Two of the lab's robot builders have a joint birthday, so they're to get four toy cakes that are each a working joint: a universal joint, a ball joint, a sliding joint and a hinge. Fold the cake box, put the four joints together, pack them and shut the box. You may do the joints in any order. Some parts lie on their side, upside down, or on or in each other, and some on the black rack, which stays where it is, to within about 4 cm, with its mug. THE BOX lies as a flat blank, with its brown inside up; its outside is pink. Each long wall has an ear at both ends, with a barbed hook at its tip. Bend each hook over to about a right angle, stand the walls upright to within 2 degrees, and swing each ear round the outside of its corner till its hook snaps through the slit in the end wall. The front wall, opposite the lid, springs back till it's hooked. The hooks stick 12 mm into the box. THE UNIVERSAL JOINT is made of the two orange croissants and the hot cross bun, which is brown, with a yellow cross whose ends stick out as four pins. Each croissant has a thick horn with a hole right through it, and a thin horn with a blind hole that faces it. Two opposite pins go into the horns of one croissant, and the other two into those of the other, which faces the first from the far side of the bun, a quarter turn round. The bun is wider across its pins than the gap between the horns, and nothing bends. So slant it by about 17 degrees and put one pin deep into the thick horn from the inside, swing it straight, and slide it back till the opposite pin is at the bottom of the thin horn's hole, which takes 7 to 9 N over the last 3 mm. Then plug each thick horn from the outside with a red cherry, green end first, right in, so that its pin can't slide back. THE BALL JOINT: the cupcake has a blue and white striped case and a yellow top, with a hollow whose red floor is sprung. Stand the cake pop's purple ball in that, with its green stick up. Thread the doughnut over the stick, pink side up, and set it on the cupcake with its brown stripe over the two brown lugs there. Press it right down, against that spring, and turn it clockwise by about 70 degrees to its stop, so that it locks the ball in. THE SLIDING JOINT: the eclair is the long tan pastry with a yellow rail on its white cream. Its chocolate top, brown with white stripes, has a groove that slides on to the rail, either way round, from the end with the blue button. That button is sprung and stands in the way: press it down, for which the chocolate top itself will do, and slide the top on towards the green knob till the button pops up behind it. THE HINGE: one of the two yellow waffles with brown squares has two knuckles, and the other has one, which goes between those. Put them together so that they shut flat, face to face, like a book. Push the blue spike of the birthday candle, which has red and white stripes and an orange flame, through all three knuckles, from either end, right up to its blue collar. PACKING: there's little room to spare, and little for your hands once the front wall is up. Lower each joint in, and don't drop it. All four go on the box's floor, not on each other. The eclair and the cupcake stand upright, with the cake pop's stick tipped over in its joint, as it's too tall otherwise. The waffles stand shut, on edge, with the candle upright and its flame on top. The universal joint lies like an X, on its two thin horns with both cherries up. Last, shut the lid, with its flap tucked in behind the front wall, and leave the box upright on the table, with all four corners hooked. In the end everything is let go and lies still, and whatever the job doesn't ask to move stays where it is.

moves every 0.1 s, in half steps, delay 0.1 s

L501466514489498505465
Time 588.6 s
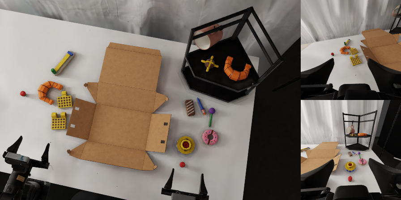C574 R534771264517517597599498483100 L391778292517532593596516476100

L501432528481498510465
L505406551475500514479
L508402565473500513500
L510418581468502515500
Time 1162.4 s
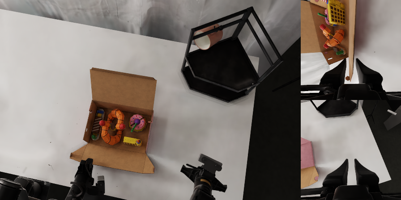C574 R551778267522586545590500457019 L440803274514564575490577436030

L499512510
L498510504
L496508502
L496508502
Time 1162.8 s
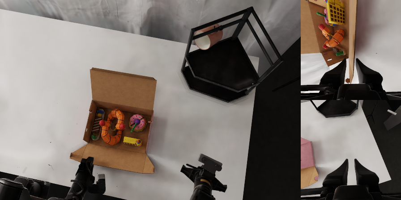C574 R551778267522586545590500457019 L440804275514564575491577436030

L496506502
L496506502
L496506502
L496506502
L496506502
L496506500
L498504500
hold
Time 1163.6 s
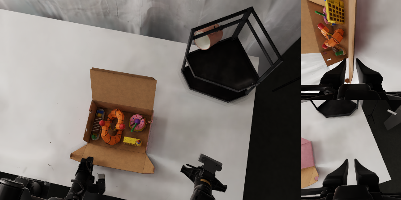C574 R551778267522586545590500457019 L440805276513564575490577436030

hold
hold
L500502500502500500471
L500502500502500500471
L498500500502500500485
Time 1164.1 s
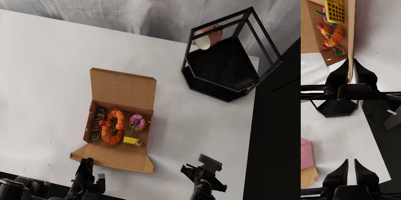C574 R551778267522586545590500457019 L440805276513564576490577437004

hold
L498504498
L498506496
L498506496
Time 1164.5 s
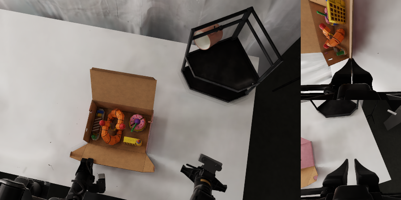C574 R551778267522586545590500457019 L440804276514562577490578438003

L498506496
L498506496
L498506496
L498506496
L498506496
L498506496
L498506496
L498504496
L498504496
L498504496
L498504496
L500504496
L500496502
L501486510
L502480516484500502498
L504476520469500505498
L504474522461500506498
L504476522457502508499
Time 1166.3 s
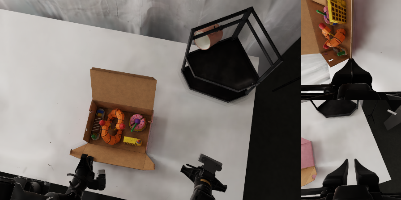C574 R551778267522586545590500457019 L440801279512572568488569429003

L504478522457502508499
L504480524457502506499
L504482524459502506499
L503482526459502508499
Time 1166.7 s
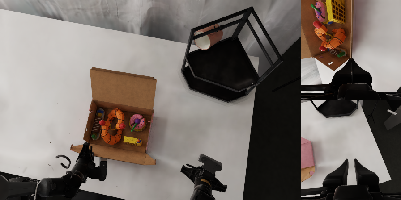C574 R551778267522586545590500457019 L441798283509587549486550414003

L501484526459502508499
L501486528459502508499
L500490518471500507499
L498492516473500505499
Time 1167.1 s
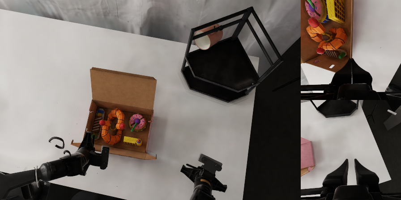C574 R551778267522586545590500457019 L442796287506596529484529406003

L498494516473500505499
L498494518473500507499
L497496512481502506499
L497496510482500504499
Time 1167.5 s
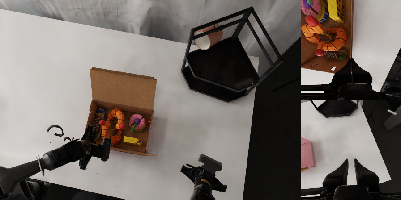C574 R551778267522586545590500457019 L442796290504599516484517403003

L497496512479500506499
L499496514477502506499
L499498512477502506499
L497498508485500505499
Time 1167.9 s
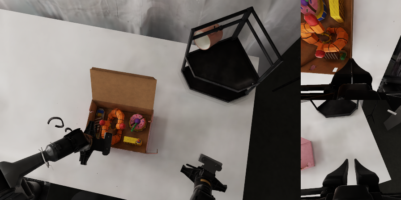C574 R551778267522586545590500457019 L443795292502600506484506402003

L496498502492500503499
L496498500
L496498500
L496498500
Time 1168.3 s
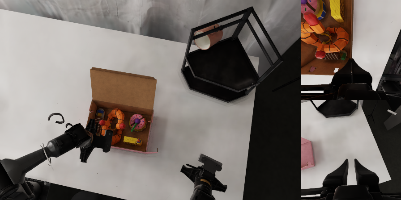C574 R551778267522586545590500457019 L443795292501600504484504401003

L496498500
L496498498
L496498498
hold
hold
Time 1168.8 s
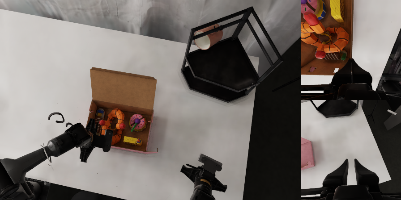C574 R551778267522586545590500457019 L443795292501600503484503401003

R476500520497506514540
R452500540494510525540
R452494540494512525525
R448500539488514525506
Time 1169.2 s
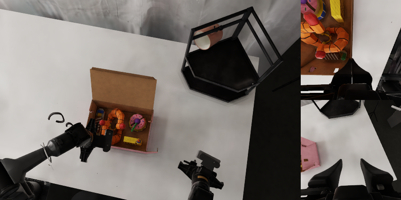C574 R545777271515588544588508454058 L443795292501600503484503401003

R440502538485514527500
R440502536486514525500
R434504534482516522500
R427506531480516520500
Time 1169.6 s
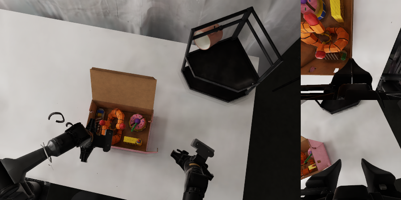C574 R536779278505593536583516447058 L443795292501600503484503401003

R425506531480518520500
R423510525478518516500
R420512520477518512500
R416512518477518512500
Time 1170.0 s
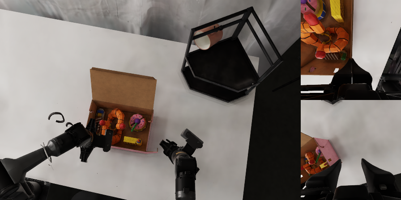C574 R522780283498597525576518438058 L443795292501600503484503401003

R441508510481514506500
R441508504482514502500
R436510502482514500500
R432512501482516500500
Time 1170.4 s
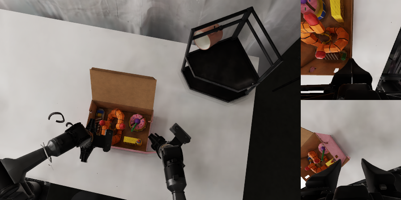C574 R511781284496599516571514431058 L443795292501600502484503401003

R442512500484516500500
R454516498486512499500
R466518495486510497500
R475518494488506495500
